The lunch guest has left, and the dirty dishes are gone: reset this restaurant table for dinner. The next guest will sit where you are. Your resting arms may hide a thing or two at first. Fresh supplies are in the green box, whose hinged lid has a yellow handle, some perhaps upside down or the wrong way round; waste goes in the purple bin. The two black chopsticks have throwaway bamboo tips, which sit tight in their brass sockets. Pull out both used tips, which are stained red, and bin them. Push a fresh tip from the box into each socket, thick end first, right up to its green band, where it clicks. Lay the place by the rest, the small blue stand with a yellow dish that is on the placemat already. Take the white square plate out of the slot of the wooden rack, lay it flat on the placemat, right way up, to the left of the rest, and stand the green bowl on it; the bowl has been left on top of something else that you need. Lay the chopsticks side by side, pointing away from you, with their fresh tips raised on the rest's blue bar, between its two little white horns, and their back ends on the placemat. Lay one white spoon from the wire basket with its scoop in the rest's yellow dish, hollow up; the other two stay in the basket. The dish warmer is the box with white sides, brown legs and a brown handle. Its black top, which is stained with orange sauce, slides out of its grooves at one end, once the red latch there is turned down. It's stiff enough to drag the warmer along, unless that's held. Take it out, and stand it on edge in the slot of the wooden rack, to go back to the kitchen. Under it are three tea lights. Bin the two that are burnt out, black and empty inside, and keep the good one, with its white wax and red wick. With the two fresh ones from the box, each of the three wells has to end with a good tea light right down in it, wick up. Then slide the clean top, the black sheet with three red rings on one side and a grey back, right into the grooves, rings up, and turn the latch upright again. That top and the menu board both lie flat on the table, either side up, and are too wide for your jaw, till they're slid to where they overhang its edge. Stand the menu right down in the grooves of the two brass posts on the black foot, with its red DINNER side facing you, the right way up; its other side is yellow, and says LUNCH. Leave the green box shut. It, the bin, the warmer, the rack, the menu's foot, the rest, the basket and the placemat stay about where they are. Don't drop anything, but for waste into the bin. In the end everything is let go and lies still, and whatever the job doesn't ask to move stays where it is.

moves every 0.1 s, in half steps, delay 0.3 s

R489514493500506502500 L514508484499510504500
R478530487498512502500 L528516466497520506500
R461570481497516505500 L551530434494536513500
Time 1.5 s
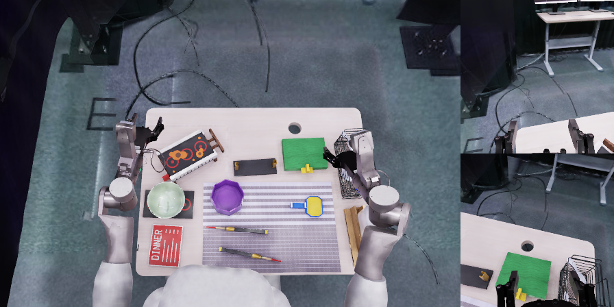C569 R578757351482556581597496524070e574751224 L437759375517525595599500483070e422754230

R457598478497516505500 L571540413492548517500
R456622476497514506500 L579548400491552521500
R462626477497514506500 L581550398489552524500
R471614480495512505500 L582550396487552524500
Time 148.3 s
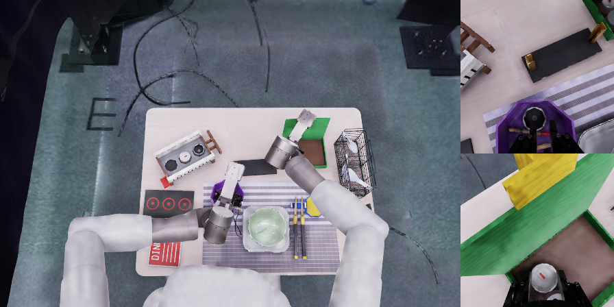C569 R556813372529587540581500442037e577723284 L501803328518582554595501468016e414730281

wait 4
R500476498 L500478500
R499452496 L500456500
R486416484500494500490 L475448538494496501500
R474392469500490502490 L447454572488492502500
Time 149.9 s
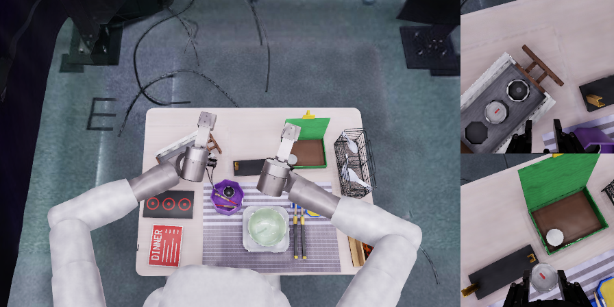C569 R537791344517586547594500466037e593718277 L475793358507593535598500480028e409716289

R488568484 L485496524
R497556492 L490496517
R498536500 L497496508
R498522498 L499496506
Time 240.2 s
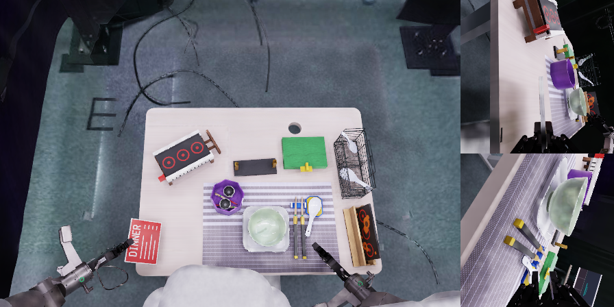C569 R565801285447543573460411524015e622695239 L428795292576540551554417485006e363693231

L573450577527552533494
L584444581528550530494
L596440582530548526494
L604436582534544524494
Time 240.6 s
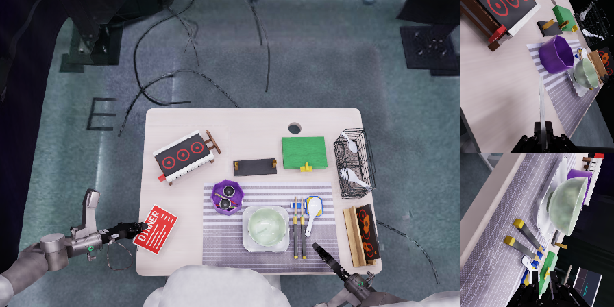C569 R565801285447543573460411524015e622695239 L441788304579555527560437451006e364694235

L610438580533538518494
L613440575532534514494
L617450573528532510494e552568586
L617458571521532509494e566564598
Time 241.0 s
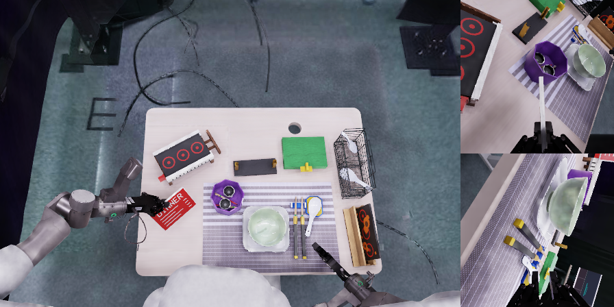C569 R565801285447543573460411524015e622695239 L461778319574565516551461423006e369705247

L621466570517530506494
L619472570513530506494
L618486566513530508494
L619490568516528510494
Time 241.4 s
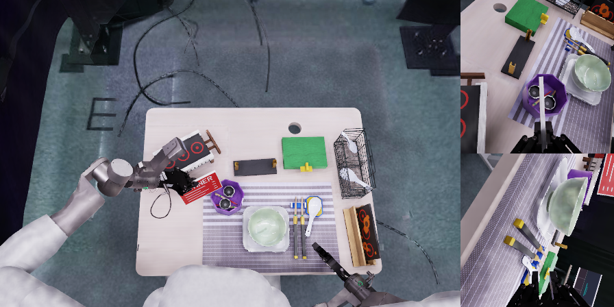C569 R565801285447543573460411524015e622695239 L483772333572569509534477409006e382714266

L618500564518524512494
L620506562520522513494
L604512550518520514494
L587514544516516512494
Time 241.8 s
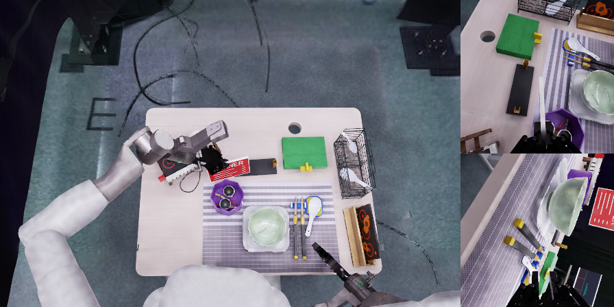C569 R565801285447543573460411524015e622695239 L504772345568573505520488403006e400715283

L550524527509508507494e567502519
L524530511505504503494e537514503
L506528501
L505520495
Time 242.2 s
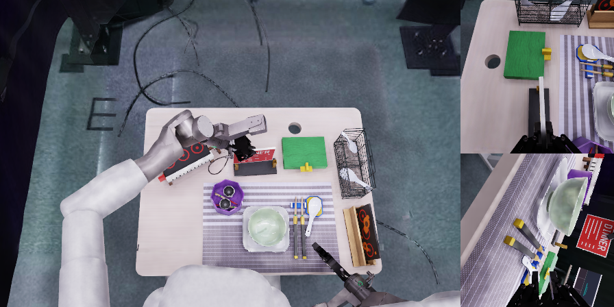C569 R565801285447543573460411524015e622695239 L521775354563578506509500400006e418713293

L503510495
L501506496
hold
hold
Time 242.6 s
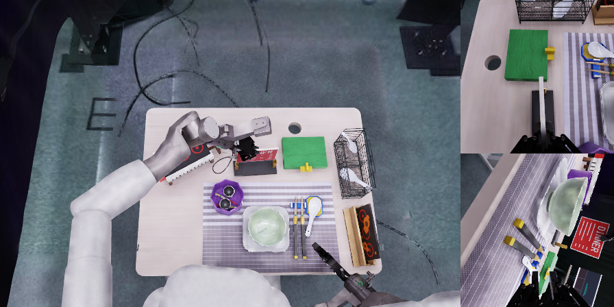C569 R565801285447543573460411524015e622695239 L521779355562578506509500400006e422715294

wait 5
L502506498
L502512498
L502510500
hold
hold
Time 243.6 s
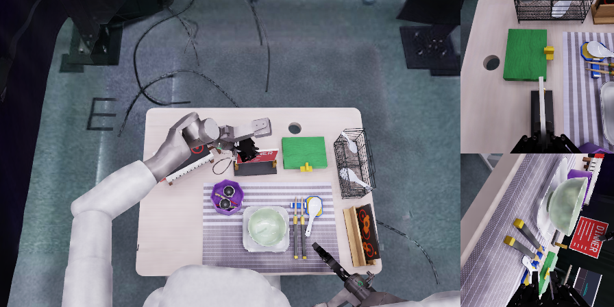C569 R565801285447543573460411524015e622695239 L522781354563578506509500400006e422715293

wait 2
L500498498499502496494
L499498496
L495502497
hold
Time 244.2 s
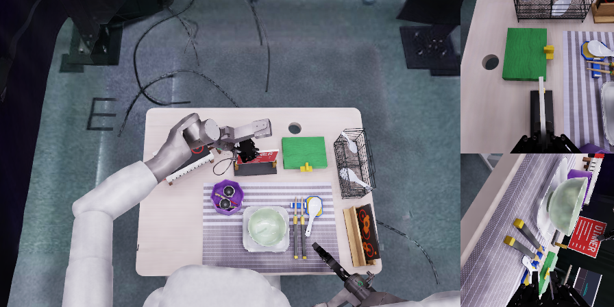C569 R565801285447543573460411524015e622695239 L522781354564577505508501400006e422715293

L500502500
L500506500
L500512500
L500514500
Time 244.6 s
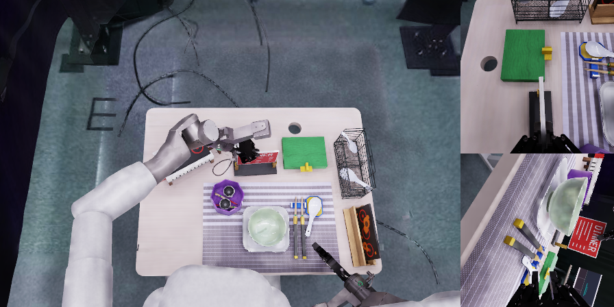C569 R565801285447543573460411524015e622695239 L522781354564577505508500400006e422716293

L498516500
L498516500
L500516498
L500516498
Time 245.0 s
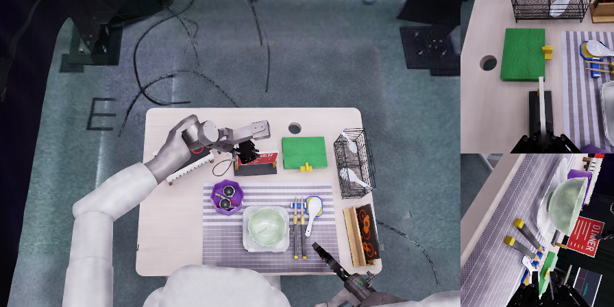C569 R565801285447543573460411524015e622695239 L522783354564577505508500400006e423717293

L500516500
L500514500
L500514500
L500516498
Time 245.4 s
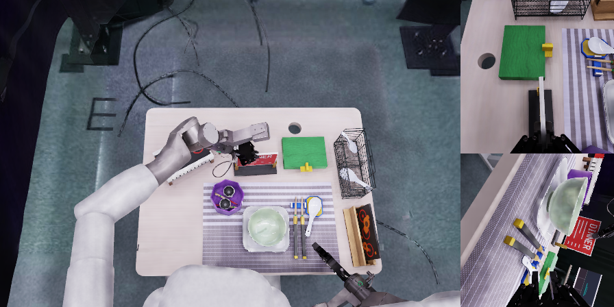C569 R565801285447543573460411524015e622695239 L522787354564577505508500400006e424718292

L498514498
L500514500
L500516500
L500516498
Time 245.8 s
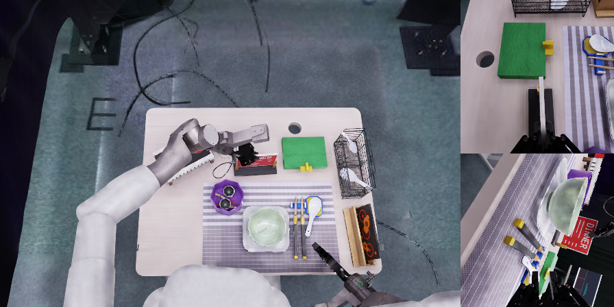C569 R565801285447543573460411524015e622695239 L522789354564577505508500400006e424719292

L498514500
L500514500
L500510500
L500504498
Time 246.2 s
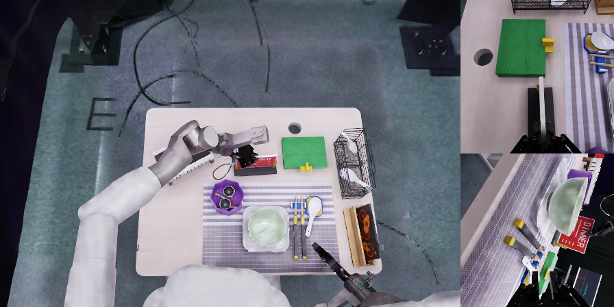C569 R565801285447543573460411524015e622695239 L522791354564577505508500400006e425719292

hold
hold
hold
hold
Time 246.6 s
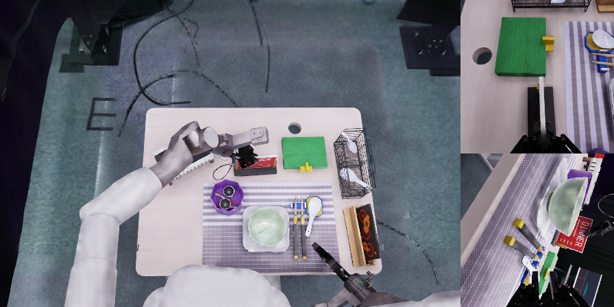C569 R565801285447543573460411524015e622695239 L522793354564577505508500400007e426720291

L498502500500500500518
L498502500500500500518
L500500500500500500515
hold
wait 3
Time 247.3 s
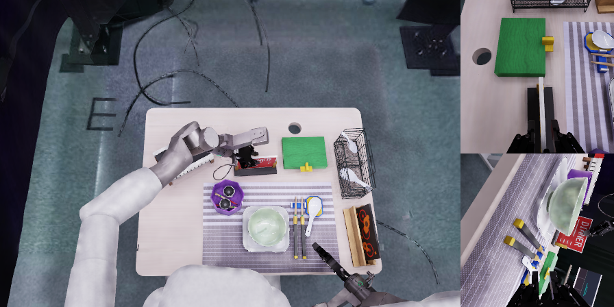C569 R565801285447543573460411524015e622695239 L522793353564577505508500400023e425719291

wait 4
L484484500
L469466498
L456444500
L451432499
L460442500
L470456500
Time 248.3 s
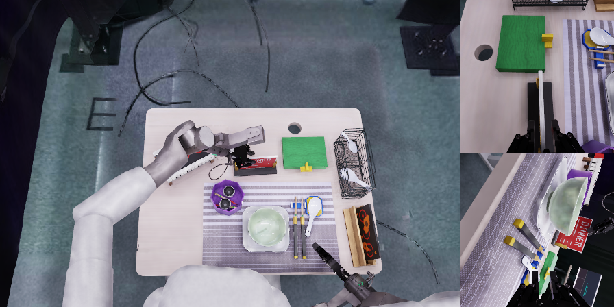C569 R565801285447543573460411524015e622695239 L516788353564577505508500400023e419718291

L484472498
L488480500
L496488499
L500492500
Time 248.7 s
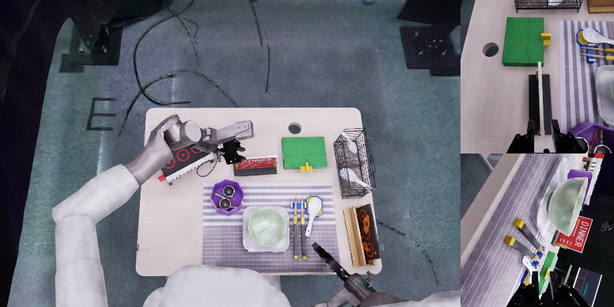C569 R565801285447543573460411524015e622695239 L509779353564577505508500400023e411715290

L502494500
L502496500
L502496500
L502496500
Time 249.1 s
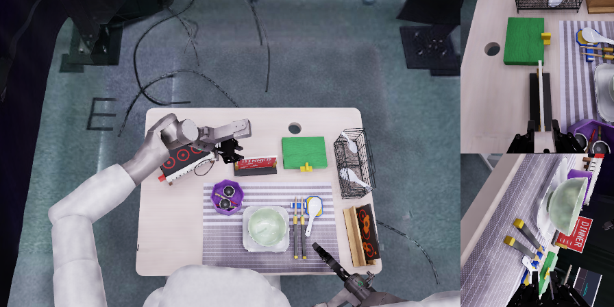C569 R565801285447543573460411524015e622695239 L508778353564577505508500400023e410714290

L502496500
L502496500
hold
hold
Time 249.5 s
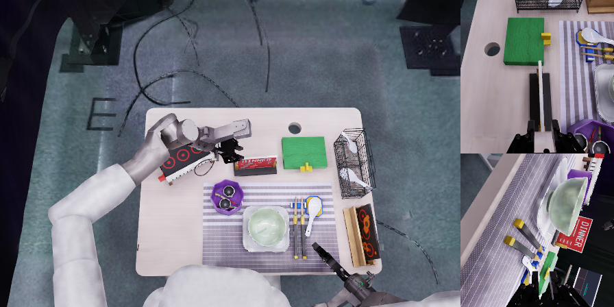C569 R565801285447543573460411524015e622695239 L509778353564577505508500400023e410714290

hold
hold
hold
hold
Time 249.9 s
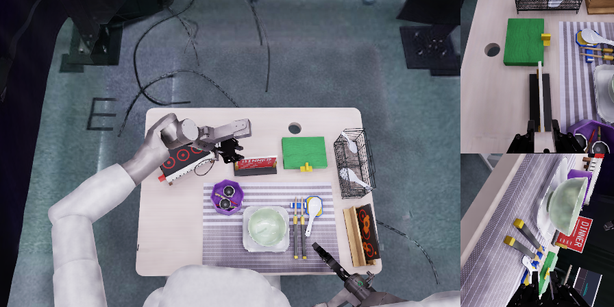C569 R565801285447543573460411524015e622695239 L509778353564577505508500400023e410714290

hold
hold
hold
hold
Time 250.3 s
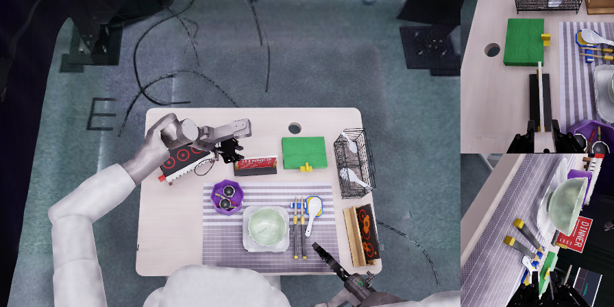C569 R565801285447543573460411524015e622695239 L509778353564577505508500400023e410714290

done
